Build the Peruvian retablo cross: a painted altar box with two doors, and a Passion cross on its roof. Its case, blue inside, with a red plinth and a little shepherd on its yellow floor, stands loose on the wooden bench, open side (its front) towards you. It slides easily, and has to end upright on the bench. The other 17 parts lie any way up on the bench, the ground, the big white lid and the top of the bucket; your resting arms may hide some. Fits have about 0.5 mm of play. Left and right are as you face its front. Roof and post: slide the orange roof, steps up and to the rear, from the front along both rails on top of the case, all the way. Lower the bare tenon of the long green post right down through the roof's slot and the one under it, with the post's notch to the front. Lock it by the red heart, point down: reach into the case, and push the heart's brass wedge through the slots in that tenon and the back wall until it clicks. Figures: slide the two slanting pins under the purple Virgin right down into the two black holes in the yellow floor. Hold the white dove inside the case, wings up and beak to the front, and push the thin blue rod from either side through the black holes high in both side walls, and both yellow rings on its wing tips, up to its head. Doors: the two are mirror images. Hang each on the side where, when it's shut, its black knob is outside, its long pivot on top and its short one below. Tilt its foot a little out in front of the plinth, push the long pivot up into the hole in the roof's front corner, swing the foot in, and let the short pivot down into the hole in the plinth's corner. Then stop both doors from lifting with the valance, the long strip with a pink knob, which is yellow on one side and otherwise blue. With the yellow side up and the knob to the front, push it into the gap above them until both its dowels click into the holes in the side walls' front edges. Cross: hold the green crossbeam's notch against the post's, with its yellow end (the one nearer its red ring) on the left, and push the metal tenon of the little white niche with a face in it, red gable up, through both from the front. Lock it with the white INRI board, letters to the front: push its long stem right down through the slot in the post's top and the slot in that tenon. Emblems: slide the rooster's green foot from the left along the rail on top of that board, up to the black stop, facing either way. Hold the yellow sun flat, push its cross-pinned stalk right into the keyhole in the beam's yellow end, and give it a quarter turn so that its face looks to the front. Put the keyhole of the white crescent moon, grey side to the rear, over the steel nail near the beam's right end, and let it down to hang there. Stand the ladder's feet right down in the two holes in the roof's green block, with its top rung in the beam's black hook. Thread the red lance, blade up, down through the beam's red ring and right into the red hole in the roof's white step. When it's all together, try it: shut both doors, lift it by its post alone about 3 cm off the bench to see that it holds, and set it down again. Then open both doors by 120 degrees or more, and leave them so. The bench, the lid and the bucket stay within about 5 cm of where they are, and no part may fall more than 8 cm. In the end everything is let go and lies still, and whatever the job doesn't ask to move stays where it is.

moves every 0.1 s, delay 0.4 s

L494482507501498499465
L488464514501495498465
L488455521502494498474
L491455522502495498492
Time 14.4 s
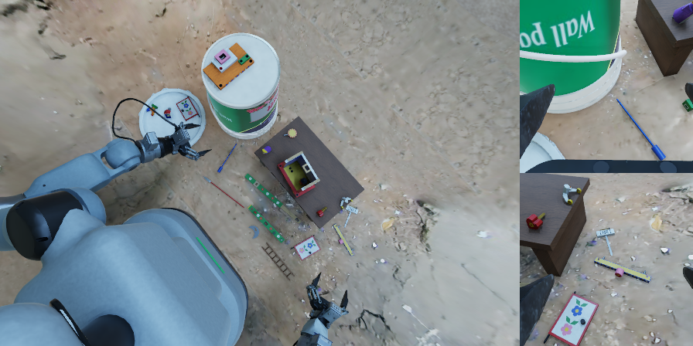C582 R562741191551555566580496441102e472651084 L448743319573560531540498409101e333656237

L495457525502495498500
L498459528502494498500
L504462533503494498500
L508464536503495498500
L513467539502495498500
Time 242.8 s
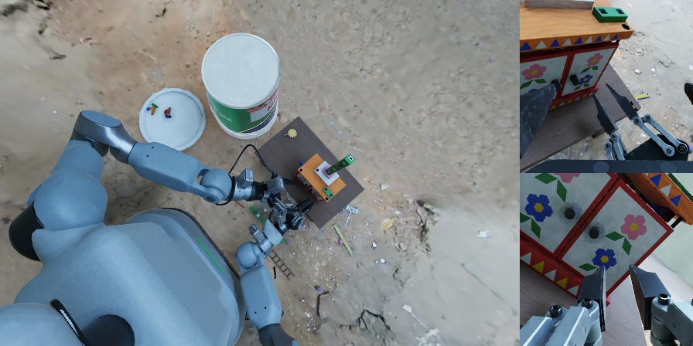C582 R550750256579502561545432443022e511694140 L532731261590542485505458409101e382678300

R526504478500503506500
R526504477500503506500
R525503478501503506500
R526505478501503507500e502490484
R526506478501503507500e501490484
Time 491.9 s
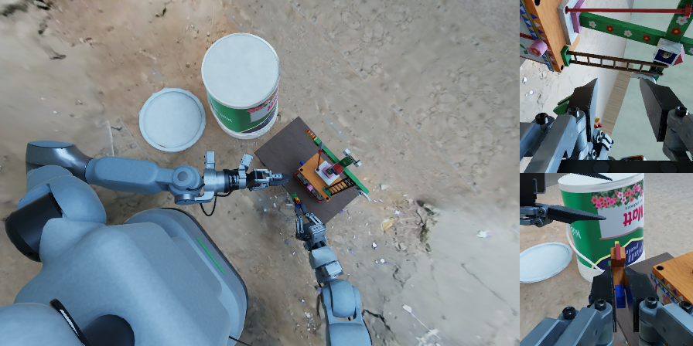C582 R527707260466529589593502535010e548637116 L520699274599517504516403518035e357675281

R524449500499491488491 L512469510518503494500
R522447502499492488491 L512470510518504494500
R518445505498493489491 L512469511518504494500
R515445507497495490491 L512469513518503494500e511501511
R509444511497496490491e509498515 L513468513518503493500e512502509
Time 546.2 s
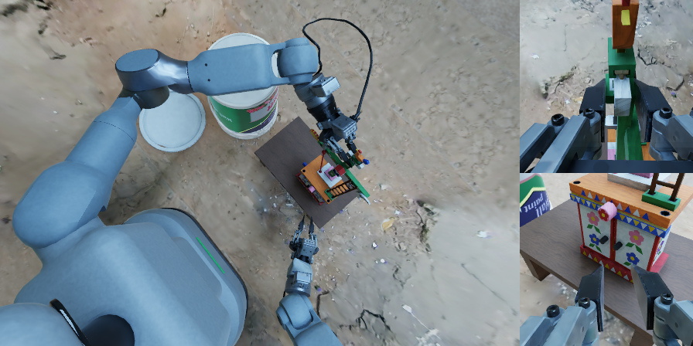C582 R539733245526546585596494474024e558631132 L561676279551545427418499443021e429649324

L497517505502499503490
L497517505502499503490
L497517505502499503490
L500500500500500500490
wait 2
L500502500
L500503501
L500504501501499502490
L500504500
L499505500
L499505500
L499504500
L499504500
L499505500
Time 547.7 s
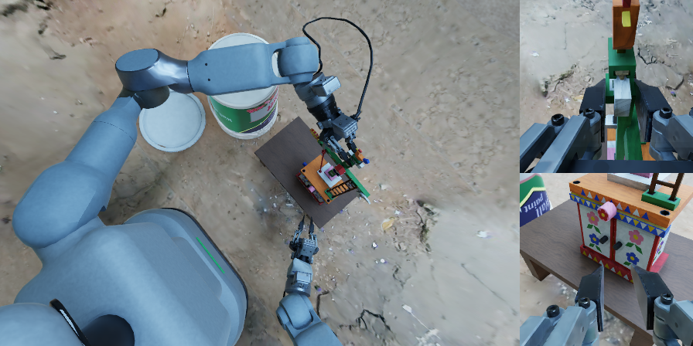C582 R539733245526546585596494474024e558631132 L561676280551546427418498442021e430649324

L499504500
L499504500
L499505500
L499504500
L499504500
L499504500
L499504500
L499504500
L499504500
L499504501
L499503501
L499503501
L499503501
L499503501
L499503501
L499503501
L499503501
L500503501500500501518
L500502501500500501518
L500501500500500500515
L500498498500500500505
L500497498
L500497498
L501497498
L501497498
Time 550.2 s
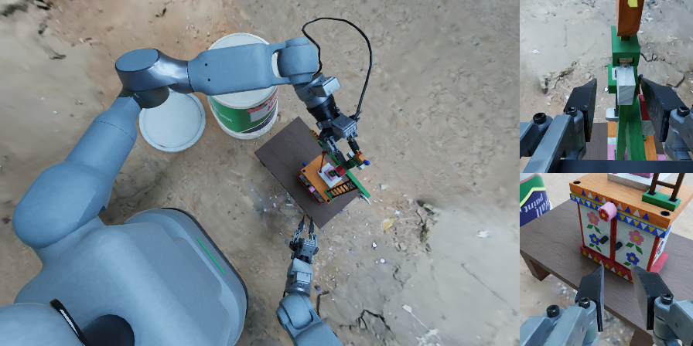C582 R539733245526546585596494474024e558631132 L561677280551547428419498442037e429648324

L501497498
L501497498
L501497498
L501497498
L501498498
L500498498
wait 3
R500502502503503504500 L493494508
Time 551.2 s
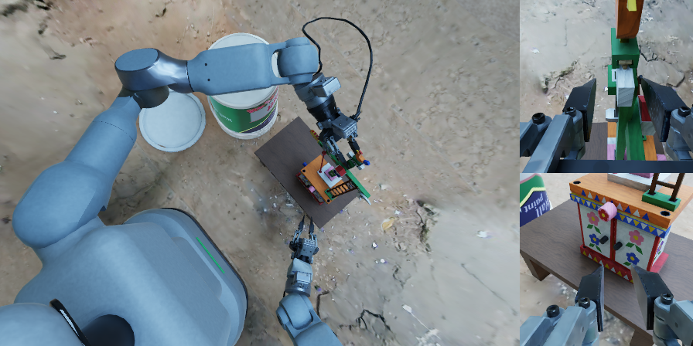C582 R539733245526546585596494473024e558632132 L561677280551547428419498442038e429648325

R501503504505506508500 L487488517
R501505503505506510500 L484484522499499499500
R500504504505505510500e494513492 L482482519498498499500
R501505504505505510500e492515489 L477481510495496500500
R503504503506506510500 L473479502493494501500
R502503501504504506500 L482488498496496501500
R500503502503503505500 L482487493494495500500
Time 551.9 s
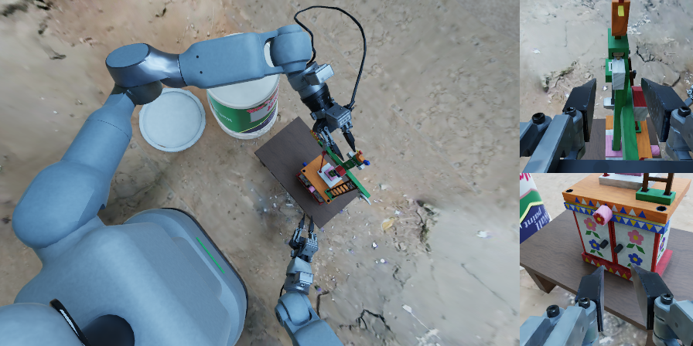C582 R539734247527543586594509466024e557635133 L555671286551546427419497441038e423646326

R500503503504504507500e491512489 L477483489490492501500
R500503503503503506500e489513485 L477487492492493501500
R503504501503504507500 L478488489491493501500
R502503503505505509500 L475487489487490502500
R501504503506506510500 L474493490486489502500
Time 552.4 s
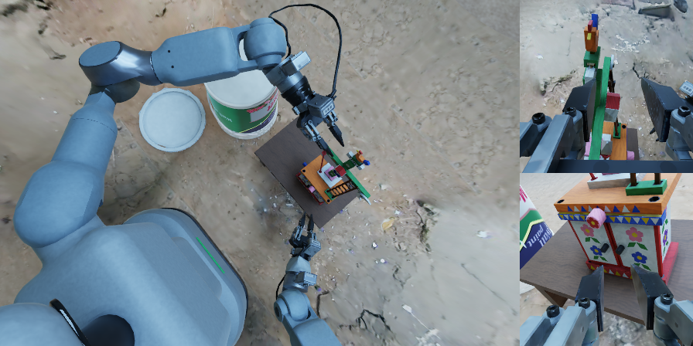C582 R540735249528539588588525460024e555640131 L544662286559537428427486433038e407647327

R500505503505505510500e488517489 L476497488486489502500
R501505504505505510500e485518485 L481504489486489503500
R504505502505507510500 L484509490487489503500
R502504503506506510500 L488516491486489504500
R500503504506505510500e487516492 L490519492486489504500
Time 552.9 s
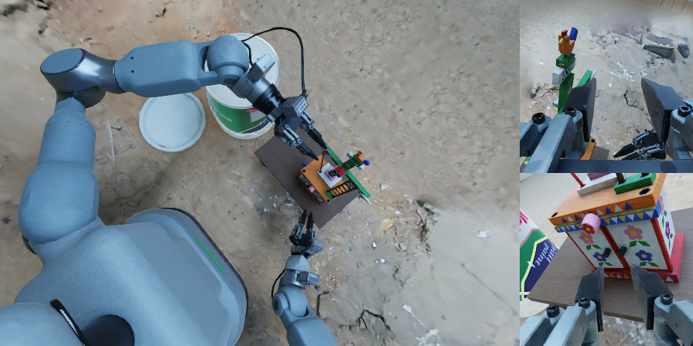C582 R540737250530537588580540456024e552646128 L534657282570523433439470427038e389647324

R502504504505505510500e484518489 L493524494486489504500
R503505503505506510500 L495528494486489504500
R502505504506506510500 L497533494486489504500
R501504504506506510500e484517493 L498536494486489505500
R501505503505506509500e481518490 L500538494485489505500
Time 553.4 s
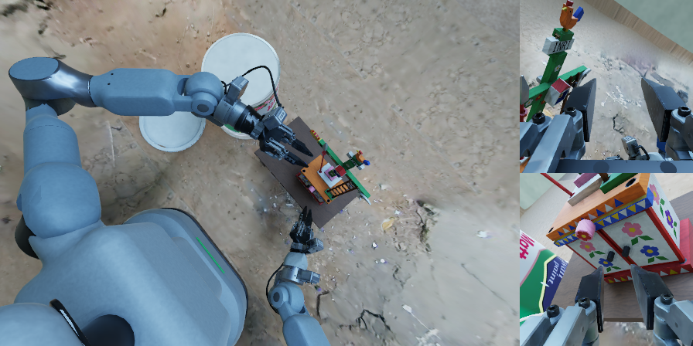C582 R541739252532534588564561453024e545654124 L528663279584510446459445427038e373647318

R502505502505506510500 L501539493485489504500
R500503502503503506500 L500526494491493503500
R501503502503503505500e486511493 L500527496492494504500
R501503503504504508500e481515491 L503531499489491503500
R501504501503504507500 L502530496491493503500e500523485
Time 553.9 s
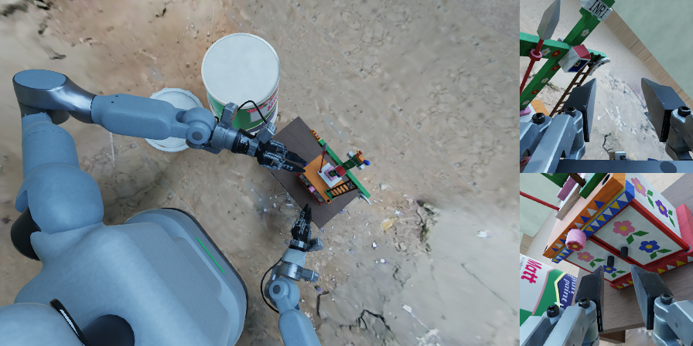C582 R542742254536531588546576454024e538662121 L528680278593504463478426437038e369652313

R502503502504504506500 L501531497491493504500e499524483
R501503503505504508500 L504532500490490503500
R500503502503503506500e482512493 L502530499491492503500
R500503502503503506500e479513492 L501532497491492504500
R502504501504505508500 L503536499490490504500
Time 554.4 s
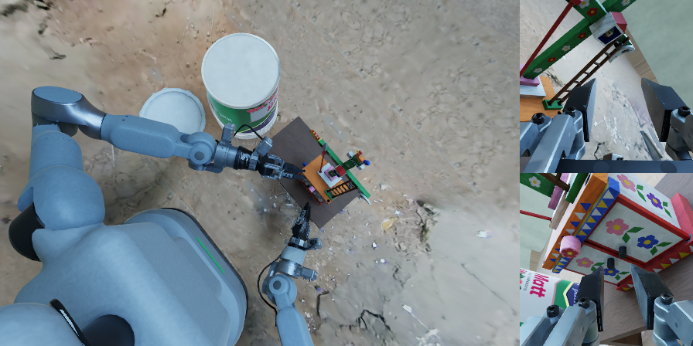C582 R542743256538529588535583457024e532668118 L528693276597504474489416447038e370662307

R502503501503504506500 L502534494491493504500
R501503503503503506500 L502534496491493504500
R500503503504504508500e481512497 L503536498490490503500
R500503502504504506500e479513496 L502535495491492504500e503523473
R501503501504504506500 L501536495491493504500e502521472
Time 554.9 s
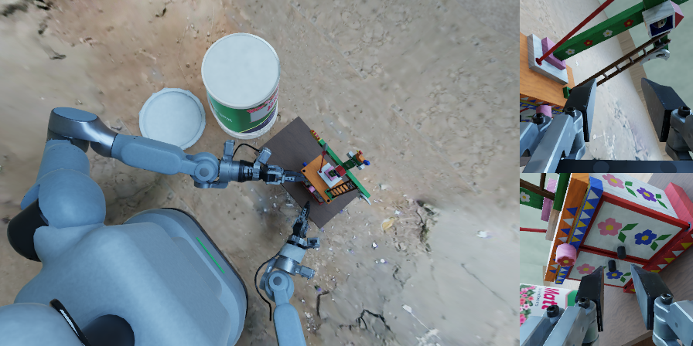C582 R543744257540528587521589461024e525673117 L530708274599506488501408462038e371673298

R502504502504504508500 L502535500490490503500
R501502503503503507500 L502534499491491504500
R500503502503503506500e483510499 L502534497492492504500
R501502503504504506500e480511499 L502535497491491503500
R501503501504504506500 L501534495491492503500
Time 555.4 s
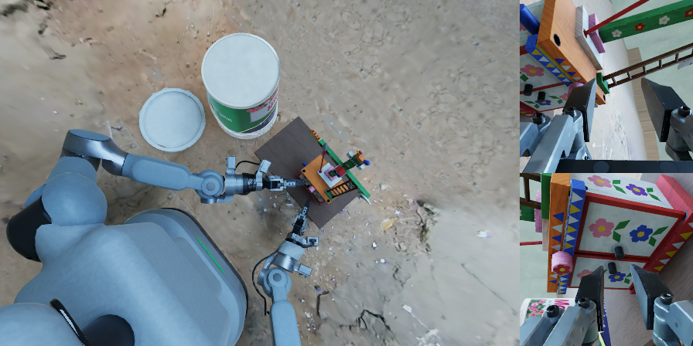C582 R543746259543527586508594466024e519677117 L532722272600509501509403477038e373683288

R501502500502502504500 L500521498496496503500
R501502500501502503500 L500516500497497502500
R500501501502502503500 L501517500496496502500e503508483
R500501502502501503500 L501517498496495502500e503508481
R500502501501501503500e490505499 L499515499496496502500
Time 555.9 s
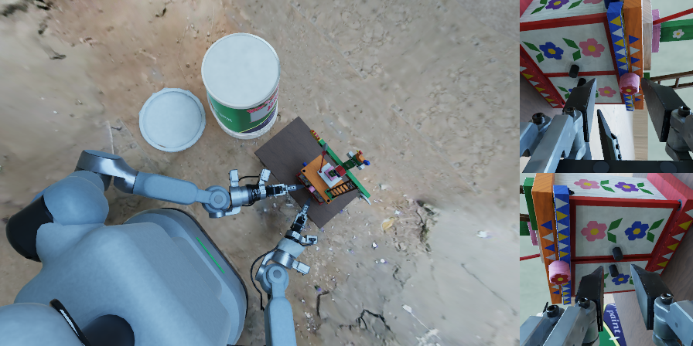C582 R543747260545527585496596472024e513682117 L533738270598516513517402494038e377691275

R501501501501501502500e489505499 L499513500497497501500
R500501500501501502500 L500511501498498501500
R501501500501501501500 L500510500498498501500
R500501500501501502500 L500509501498498501500
L499509500498497501500
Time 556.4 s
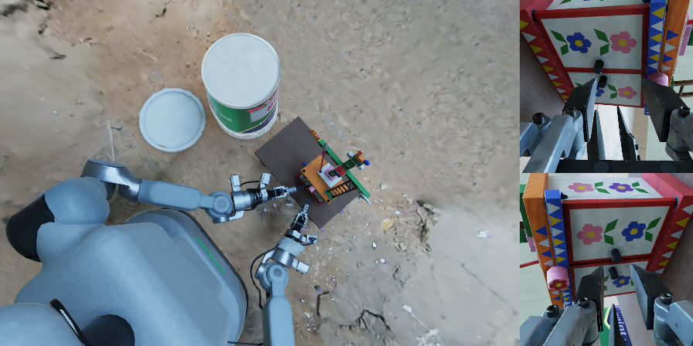C582 R543747261546527585490596474024e510683117 L533744269597519518519402501038e379694270

R499500500501501501500 L499507501
R499499501 L499505500
L499503501
hold
hold
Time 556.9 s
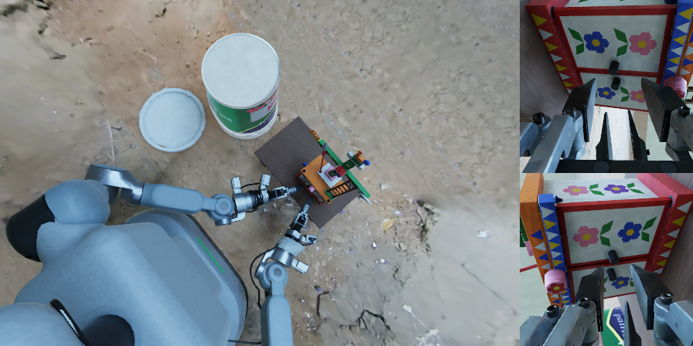C582 R543748261546527584487596476024e508684118 L534748269596521520520402506038e380695267

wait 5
R503502506 L507502502500500500486
R506503511 L512503504500500500486
R506502511 L511502503500500500490
R505502509 L508503503
R503503508 L508503502
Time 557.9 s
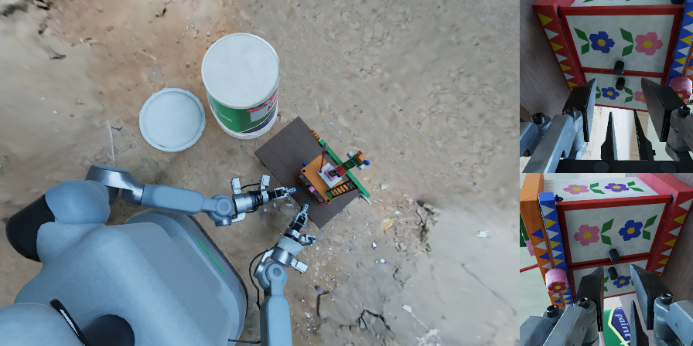C582 R543748261547527584487596477024e508685118 L534749269596521521520402506034e381696267

R503502508 L508502502
R502502506 L506502502
R502502506 L506502502
R502502507 L507502502
R502502507 L507502501
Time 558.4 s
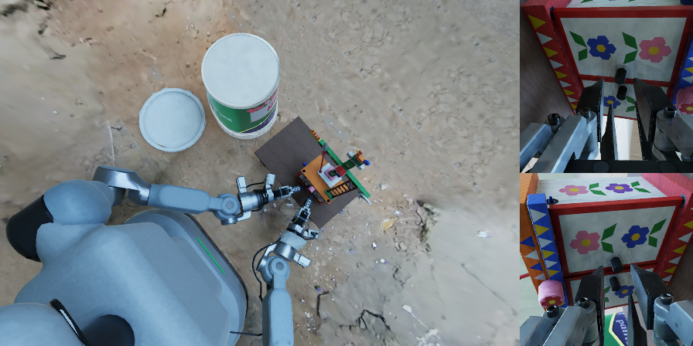C582 R546749266547527584487596477024e508687122 L539750271596521521520402506025e385697266

R501501505 L504502501
R500501502
R499501502
R499501501e496502500
hold
